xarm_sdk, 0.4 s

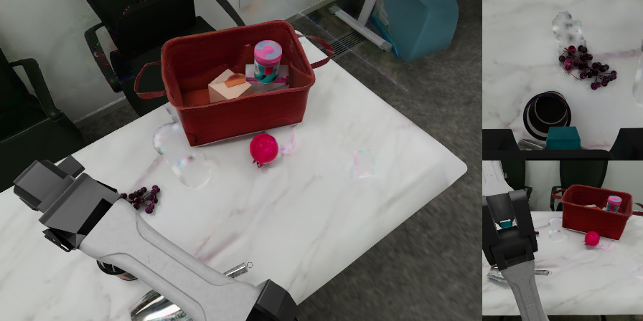R 434 24 183, 37 -2 -93, -5 -100 0, 37. Camera 170 19 771, 27 -39 -88, -82 -57 0
arm.set_servo_cartesian([434.3, 23.7, 183.0, 179.7, -21.6, -3.0])
arm.set_gripper_position(420)

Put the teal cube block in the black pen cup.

arm.set_servo_cartesian([443.1, 40.8, 186.1, 179.7, -21.8, 4.3])
arm.set_gripper_position(0)
